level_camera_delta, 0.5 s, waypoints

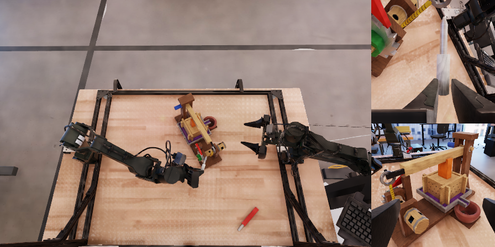R 238 862 357, -95 21 25, 26 0 97, 78. L 48 903 211, 87 46 20, 49 -73 -47, 11. Camera 1043, -1 90 43, 100 1 0

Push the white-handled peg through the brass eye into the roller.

R499500500500500501501 L580530480465436474489
